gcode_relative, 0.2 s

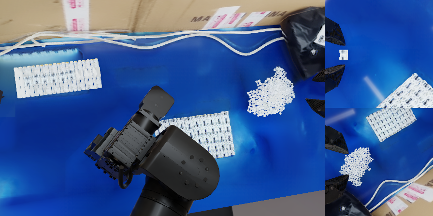R 266 -285 141, 18 29 -94, 86 -51 0, 44. L 175 145 16, -12 13 -98, -71 -71 0, 39. Camera 184 179 851, 11 -20 -97, -14 -97 19

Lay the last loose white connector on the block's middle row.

T1 G91 G1 X0.0 Y0.0 Z0.0 A0.0 B0.0 C0.0 S45.0
T2 G91 G1 X-0.3 Y0.5 Z-0.4 A0.0 B0.0 C0.0 S12.3
